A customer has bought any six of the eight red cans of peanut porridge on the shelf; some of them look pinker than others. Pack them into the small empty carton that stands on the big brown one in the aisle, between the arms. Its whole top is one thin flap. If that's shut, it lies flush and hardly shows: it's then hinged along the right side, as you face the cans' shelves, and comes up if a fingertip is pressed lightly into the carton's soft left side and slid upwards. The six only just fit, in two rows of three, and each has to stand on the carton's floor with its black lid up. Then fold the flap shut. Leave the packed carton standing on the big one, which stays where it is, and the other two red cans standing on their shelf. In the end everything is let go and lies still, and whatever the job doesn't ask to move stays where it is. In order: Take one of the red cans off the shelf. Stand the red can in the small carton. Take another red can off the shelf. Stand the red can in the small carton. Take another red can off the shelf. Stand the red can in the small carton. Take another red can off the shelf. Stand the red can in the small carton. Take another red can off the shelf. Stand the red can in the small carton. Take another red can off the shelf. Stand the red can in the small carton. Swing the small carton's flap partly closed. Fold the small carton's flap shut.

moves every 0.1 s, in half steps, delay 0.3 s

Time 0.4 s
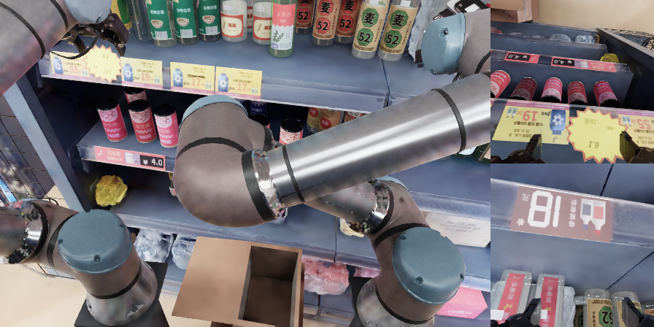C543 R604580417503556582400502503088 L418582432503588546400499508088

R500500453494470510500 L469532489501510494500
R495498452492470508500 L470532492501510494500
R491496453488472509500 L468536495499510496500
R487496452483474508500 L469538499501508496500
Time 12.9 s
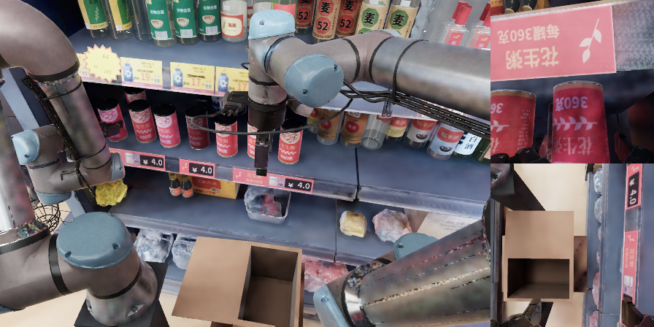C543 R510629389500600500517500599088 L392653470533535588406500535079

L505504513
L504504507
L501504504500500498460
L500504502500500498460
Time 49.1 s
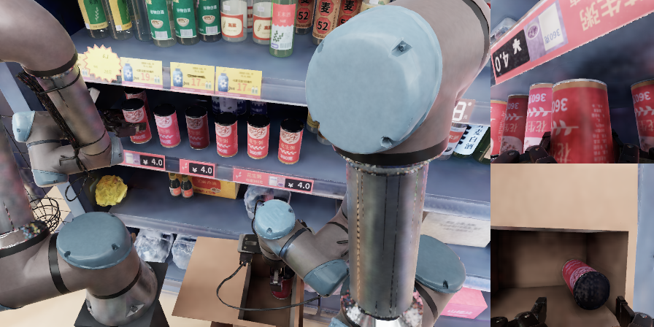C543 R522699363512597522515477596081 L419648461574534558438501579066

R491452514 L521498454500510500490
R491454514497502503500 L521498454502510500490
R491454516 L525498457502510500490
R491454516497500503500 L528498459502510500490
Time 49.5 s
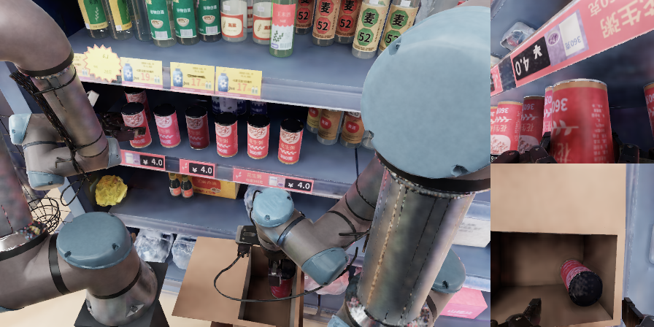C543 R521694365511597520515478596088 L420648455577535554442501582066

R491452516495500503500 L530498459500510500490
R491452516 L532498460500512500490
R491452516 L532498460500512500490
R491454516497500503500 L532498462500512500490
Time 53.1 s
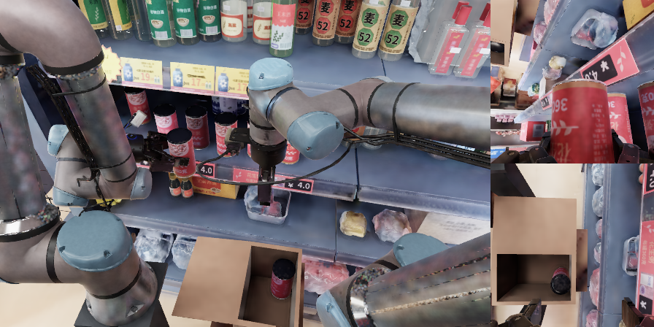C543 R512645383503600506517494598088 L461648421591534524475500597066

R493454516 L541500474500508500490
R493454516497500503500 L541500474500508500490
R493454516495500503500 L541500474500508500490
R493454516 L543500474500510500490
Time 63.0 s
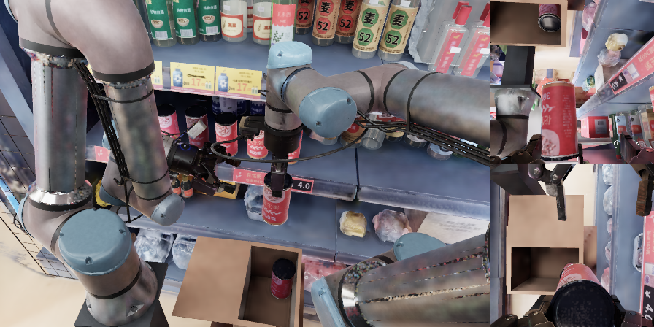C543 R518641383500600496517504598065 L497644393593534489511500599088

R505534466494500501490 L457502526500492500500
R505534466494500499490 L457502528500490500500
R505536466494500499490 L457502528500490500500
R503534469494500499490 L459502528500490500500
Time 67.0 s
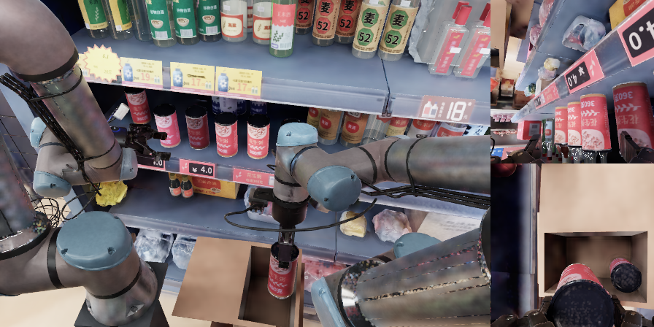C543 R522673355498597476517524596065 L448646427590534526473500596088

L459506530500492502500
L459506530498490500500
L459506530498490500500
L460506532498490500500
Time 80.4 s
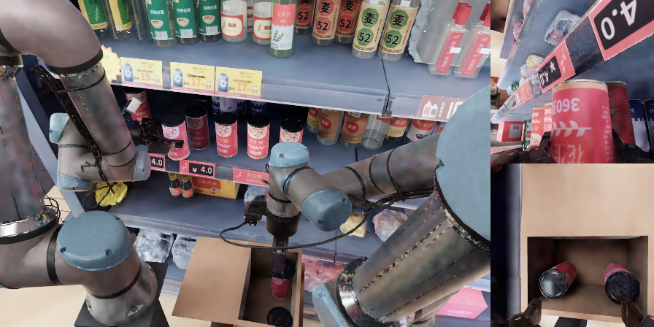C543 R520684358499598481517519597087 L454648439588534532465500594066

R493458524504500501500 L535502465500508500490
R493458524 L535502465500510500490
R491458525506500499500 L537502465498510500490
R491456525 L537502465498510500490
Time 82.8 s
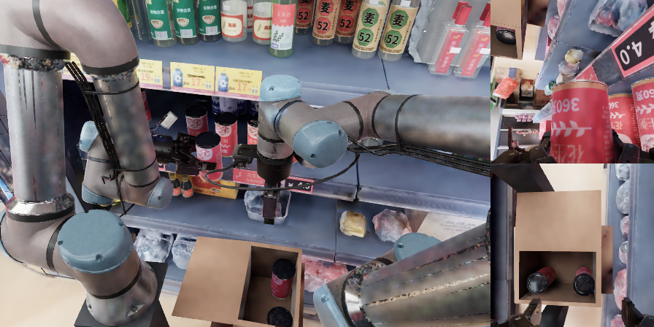C543 R515654374499600491517509598087 L480648416593534513486500599066

R491458525504500499500 L538504469500508500490
R491458525 L538502469498508500490
R491458525504498499500 L538502469498508500490
R489456525504498499500 L538502469498508500490
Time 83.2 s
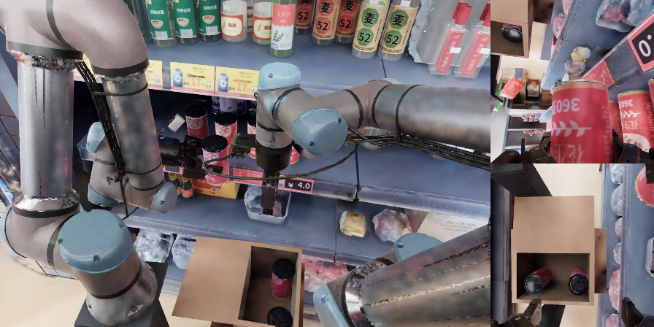C543 R514649378499600493517507598087 L485648412594534509491500600066

R489456525506498499500 L540504468498508500490
R489456525 L540504468500508500490
R491456525 L540504468500508502490
R491458523504500501500 L538504469500508502490
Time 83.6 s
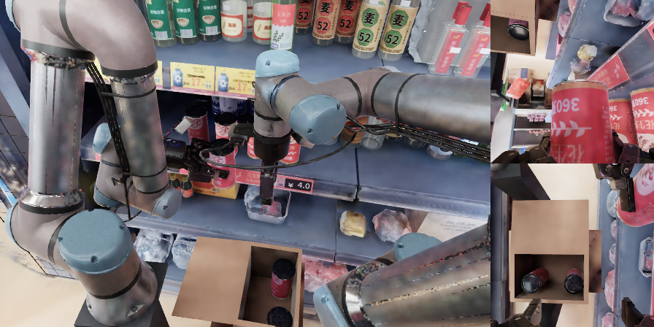C543 R513644381500600494517506598087 L489648409594534506494500600066

R491458523 L538504469500508502490
R491458523504500501500 L538504469498510500490
R491458525 L538502469498510500490
R491458525504500499500 L538502469498510500490
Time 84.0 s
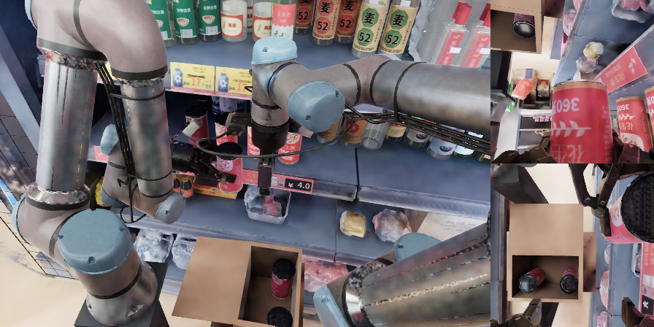C543 R512639383500600496517504599087 L494648405594534503497500600066

R491458525504500499500 L540502468500508500490
R491460525 L539504471500508500490
R494470518 L538504469500508500490
R494480512 L538504469500508500490
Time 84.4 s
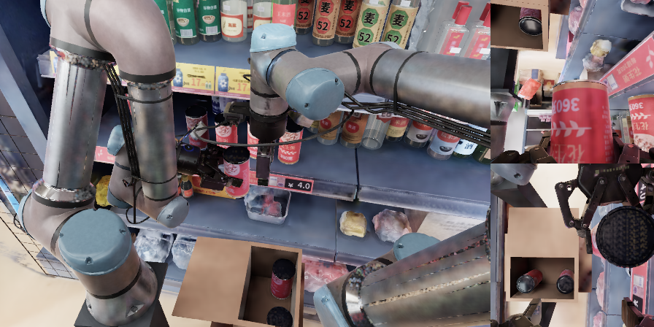C543 R511633386500600498517502599087 L499648401594534498502500600066

R497488507 L537502471498508500490
R497494505 L535502472498508500490
R498498502 L533502474498508500490
L532502477500506500490
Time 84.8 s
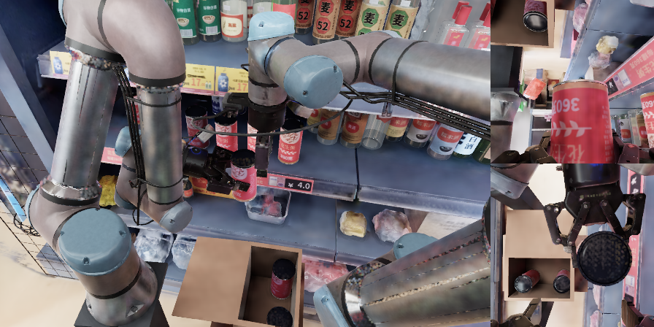C543 R510630389500600499517501599087 L504649397594534495505500600066

L528502479500506500490
L527502482
L523502483500504500490
L521502485500504500490
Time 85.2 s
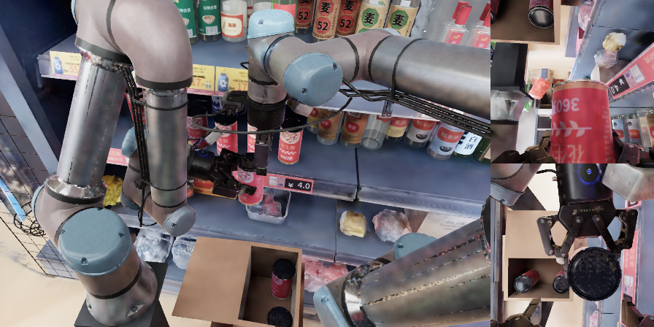C543 R510629389500600499517501599087 L508649394594534492508500600066

L519504485
L518504488500504502490
L516502488
L512500491
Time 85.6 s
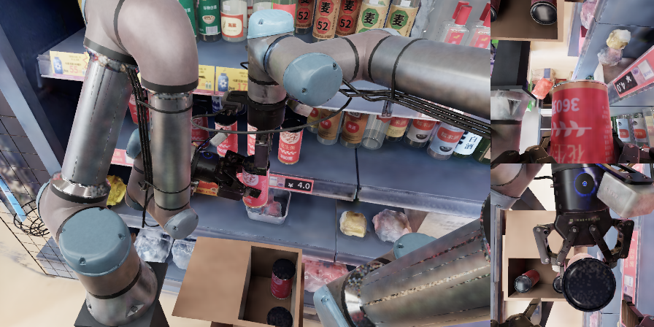C543 R510629389500600499517501599087 L511649392594534490510500599066

L511496493
L509494494498502500490
L507494494
L507494494
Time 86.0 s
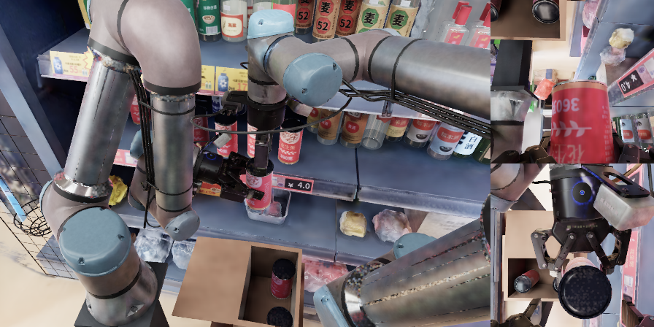C543 R510629389500600499517501599087 L512649390593534489512500599066

L507494494
L505494497
L505494497
L505494497
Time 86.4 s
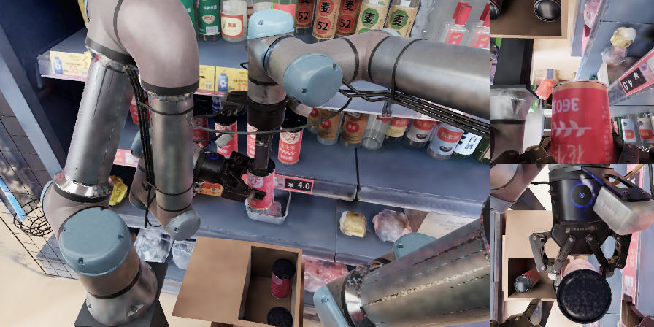C543 R510629389500600499517501599087 L513648390593535488512500599066

L503496497500502500490
L503496497
L502494500
L502494500
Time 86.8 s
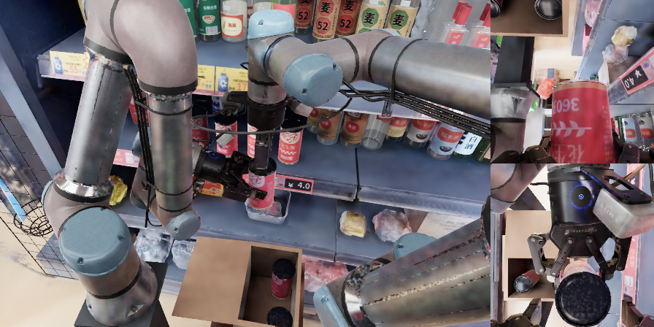C543 R510629389500600499517501599087 L514647389593534488513500599066

L502492500
L500492500
L500492500
L500494500
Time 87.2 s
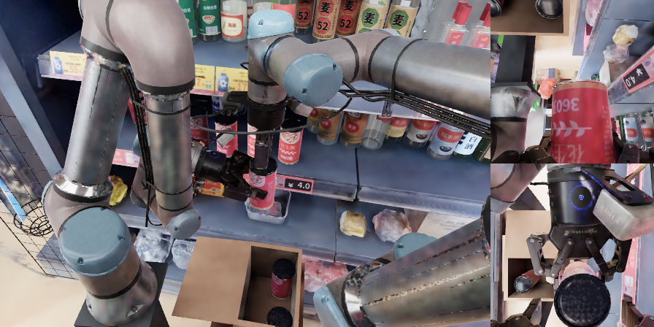C543 R510629389500600499517501599087 L514647389593534487513500599066

hold
hold
hold
hold
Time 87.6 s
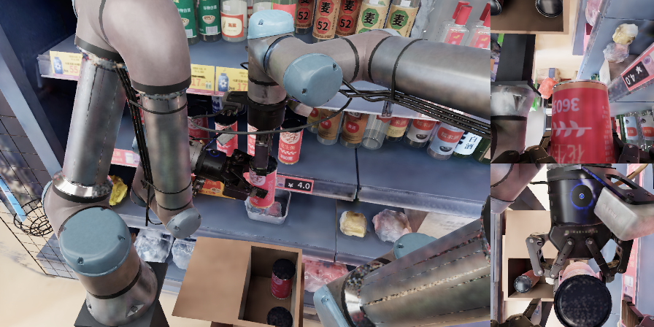C543 R510629389500600499517501599087 L514646389593534487513500599066

hold
R500508502
R499516506
R499526506
R501532506
R501528504
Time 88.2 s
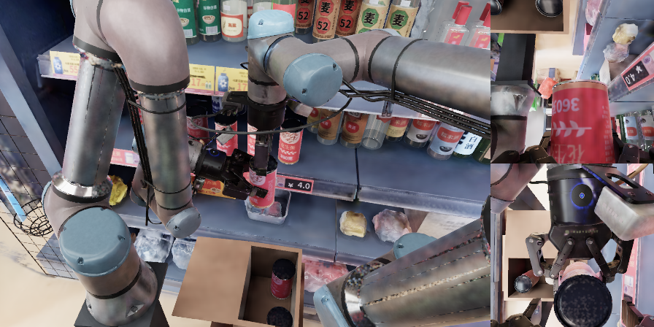C543 R510629389500600499517501599087 L514645389593534487513500599066

R500524502
R500516502
R500510500
R500506500502500500460
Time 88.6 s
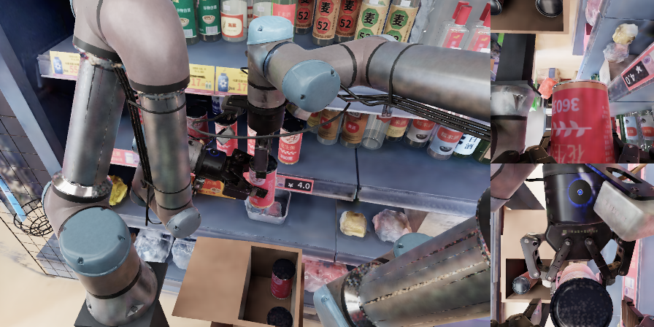C543 R510632390500600499517501599087 L514645389593534487513500599066

R502504500502500500460
R502504500502500500460
hold
R500502500500500500460
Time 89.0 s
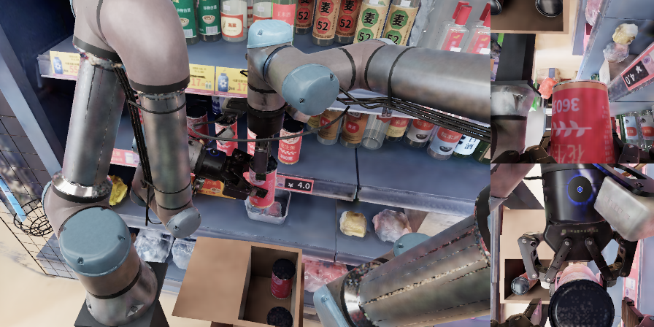C543 R510633390500600499517501599087 L514645389593534487513500599066

R500500500500500500460
R500500500500500500460 L500500500500500500522
R500500500500500500460 L500500500500500500522
L490498500500500500522
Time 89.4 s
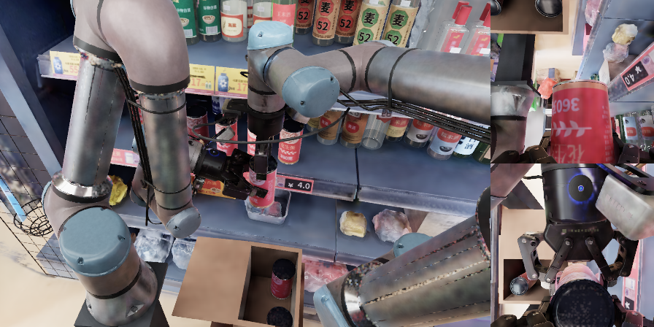C543 R510634390500600500517500599066 L514646389593534487513500599066

L478496503500500500522
R512500499 L466496504500500500522
R522498497 L459494507500500500507
R534500495 L454494506
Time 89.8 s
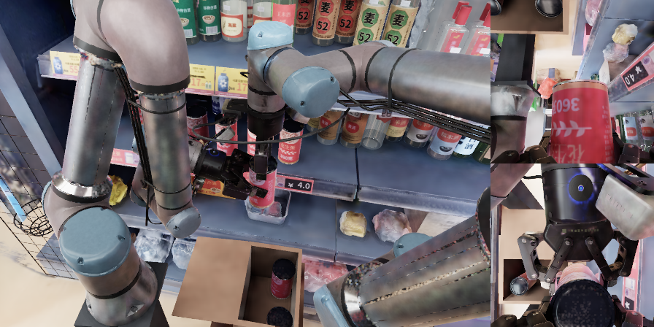C543 R510634390500600500517500599066 L514646389593534487513500599074

R539504489 L452494507
R533512482502500500490 L452494507
R526520478 L450494507
R517526474506500499490 L451494511
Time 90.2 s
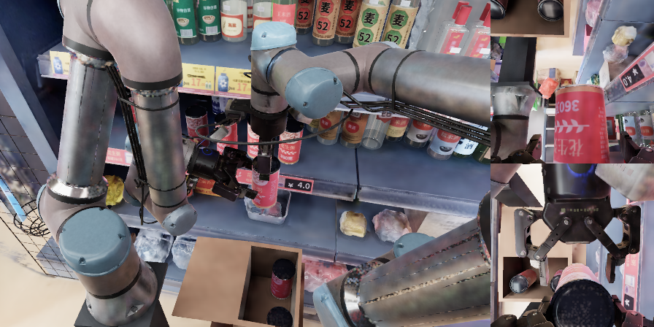C543 R512634390500600500517500599066 L510645389593534487514501599088

R508530472506500499490 L453496517500498500500
R503532469508500498490 L453496519
R499534467508500500490 L455498520500496500500
R497534468508500500490 L458500524
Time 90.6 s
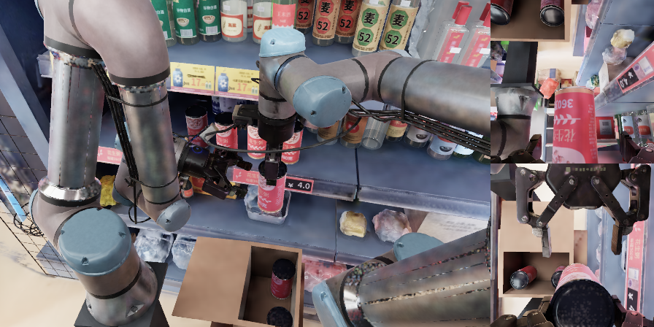C543 R515636387501600501517499599066 L504644390593534487514501599088

R495534468506500501490 L459500528500494502500
R493534469506500501490 L459502530500494502500
R493534469506500499490 L460502532502494502500
R493534469508500498490 L460502532502494500500
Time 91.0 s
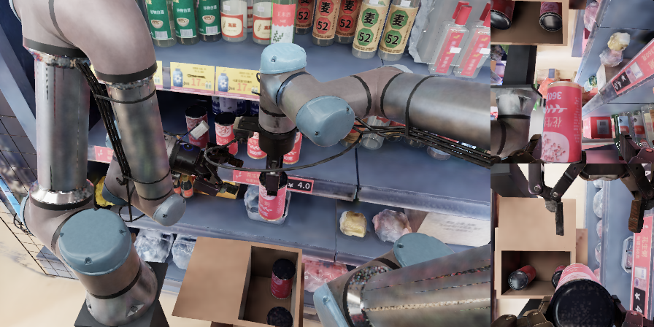C543 R516640383501600504517496598066 L498644393593534488513501599088

R493536467508500498490 L460502532502494500500
R493536467508500498490 L460502533500494500500
R491534469506500499490 L462502531
R491534469506500501490 L462502533500494500500
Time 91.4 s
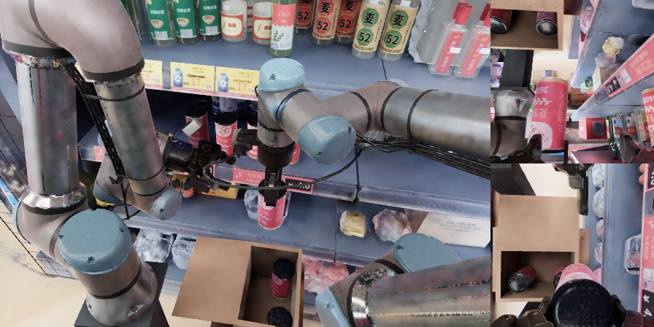C543 R515644380501600507517493598066 L494644396593535490511501599088

R491534469506500501490 L462502533500494502500
R491534469508500500490 L463502535500494502500
R491534469508500498490 L463504535500494502500
R491534469508500498490 L463504535500494500500
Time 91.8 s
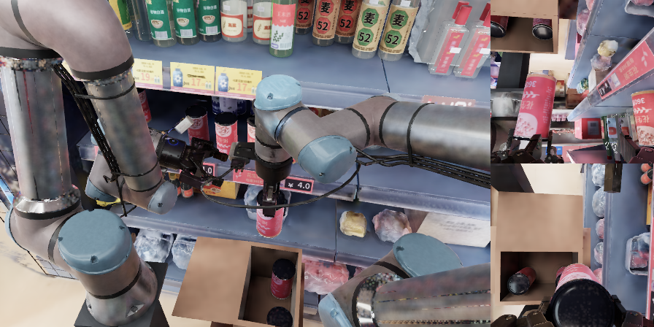C543 R514648376502600509517490598066 L489644399594534492508501600088

R491536467506500499490 L463504535500494500500
R491536467506500499490 L463504535502494500500
R491536469506500499490 L465504535502494500500
R491536469506500501490 L465504535502494502500
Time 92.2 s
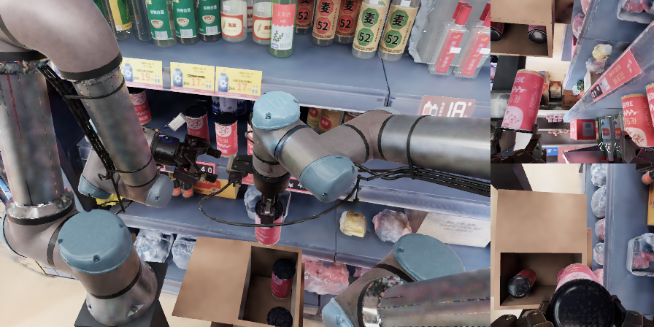C543 R513653372503599513517487598066 L484645404594535494506501600088

R491536469506500501490 L465504535500492502500
R491536469506500501490 L463504535500492502500
R491536469508500498490 L463504535500492500500
R491536469508500498490 L463504535500494500500
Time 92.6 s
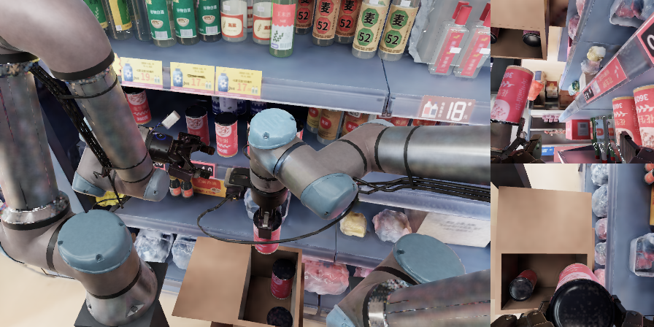C543 R512658368503599515517484597066 L480645408594535497503500600088

R491536469508500498490 L463504535500494500500
R491538469506500499490 L463504537500494500500
R491536471506500499490 L465502535500494502500
R492538473506500499490 L465502535500494502500
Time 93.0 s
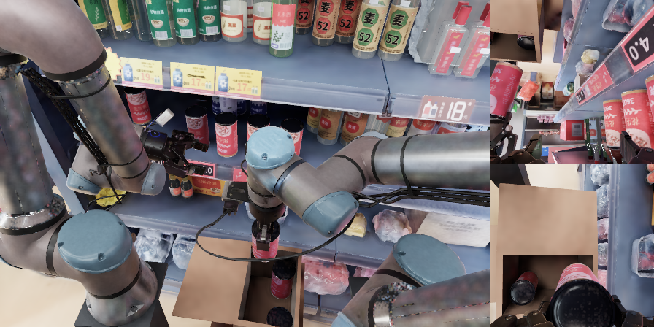C543 R511662364503598518517481597066 L476646412594535500500501600088

R492538475506500499490 L465502535500494502500
R492540475506500501490 L463504535500494502500
R493540477 L463504535500494500500
R494536483 L463504537500494500500
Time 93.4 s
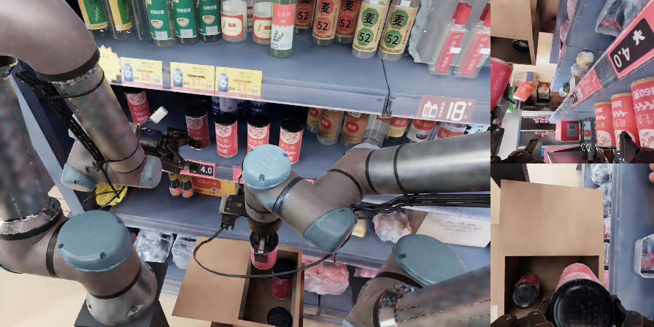C543 R510667361504598521516479596066 L472646416594535502498501600088

R495532487504500499490 L465504537500494500500
R496522493 L465504537500494500500
R497514497 L465504537500494502500
R498508498 L465504537500494502500
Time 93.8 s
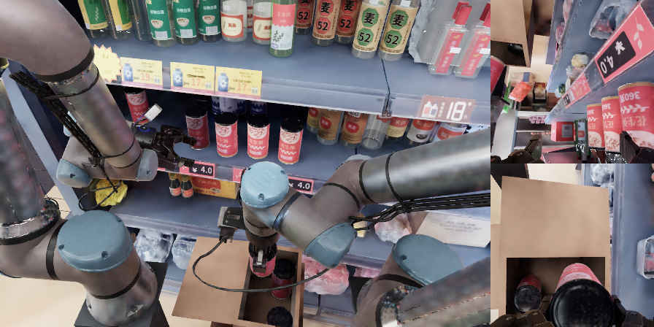C543 R510671358504597523516477596066 L467647420593535504495501600088

L465504537500494502500
L465504537500494502500
L463504537500492502500
L463504537500492500500
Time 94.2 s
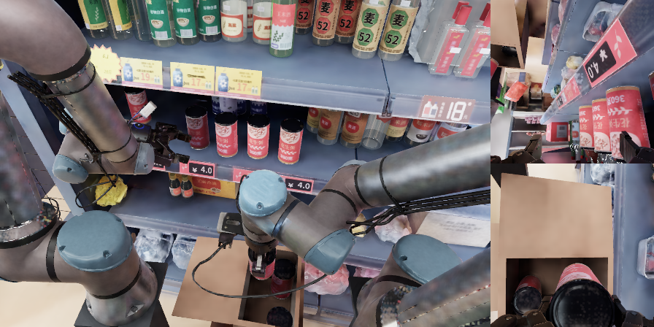C543 R509673357505597524516475596066 L463647424593536506493501600088

L465506537500494500500
L468506538500494500500
L468504538
L470504540500494502500
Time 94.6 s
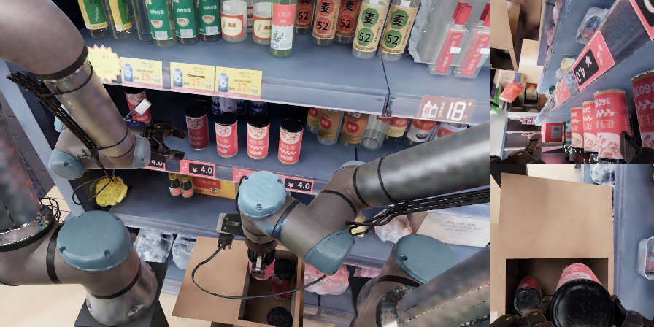C543 R509674357505597524516475596066 L459647429593536509490500600088

L470504540500494502500
L470504541500494502500
L468504542500494502500
L468504542500494500500
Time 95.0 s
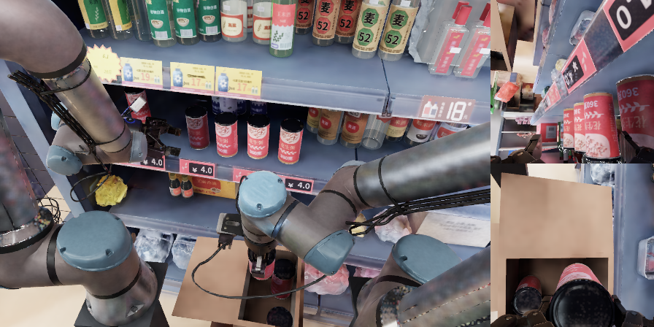C543 R509674357505597524516475596066 L455647433593536511488500599088

L470506540
L472506541500494500500
L474504541
L476504538500494500500
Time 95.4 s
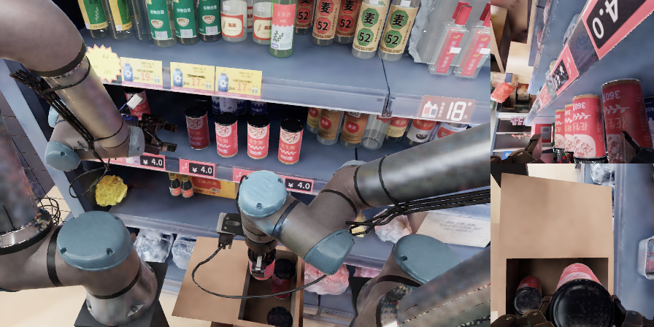C543 R509674357505597524516475596066 L452648438592536514485500599088

L477504536
L479504533
L480504531498496500500
L482504529
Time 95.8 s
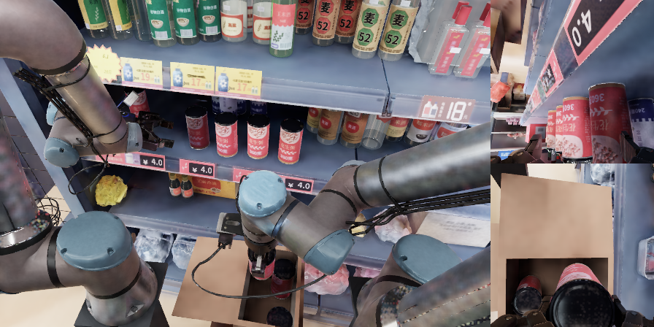C543 R509674357505597524516475596066 L449648442592536515484500599088

L485504526
L486504522500496500500
L488504521
L490504519
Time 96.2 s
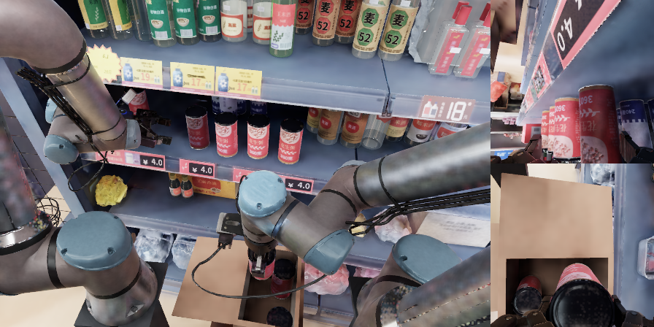C543 R509674357505597524516475596066 L447648447592536517482500598088

L492504518
L494504518
L495504515
L495504515
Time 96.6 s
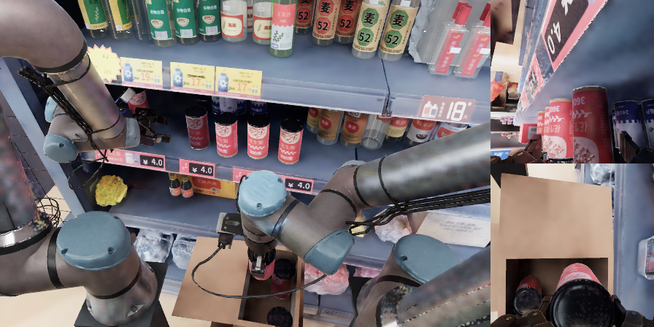C543 R509674357504597524516475596066 L445648449592536518481500598088

L494502512
L496502511500498500500
L498504509
L500504508
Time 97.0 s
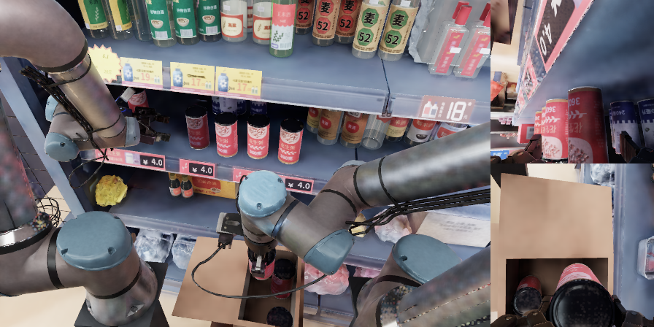C543 R509674357505597524516475596066 L445649451592535518480500598088

L500504508
L500504508
L500504510
L502502510
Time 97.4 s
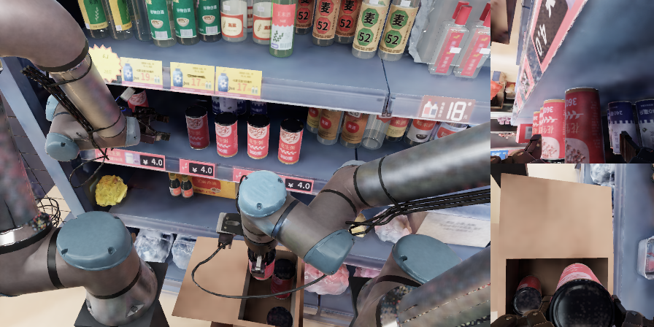C543 R509674357505597524516475596066 L444649452592535519480500598088

L502502510500498498500
L502502510
L502504508
L502504508
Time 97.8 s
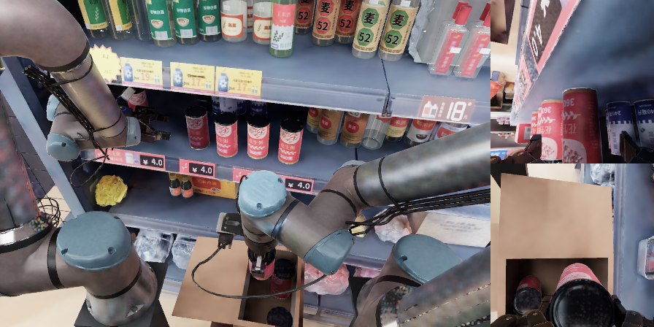C543 R509674357505597524516475596066 L445649453592535519479500598088

L501504506
L501504506
L501502504
hold
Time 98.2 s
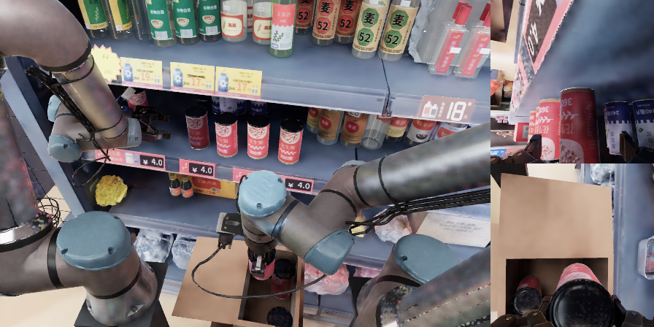C543 R509674357505597524516475596066 L445649454592534520479500598088

hold
hold
R500512502 L505504503
R501522504 L509504504
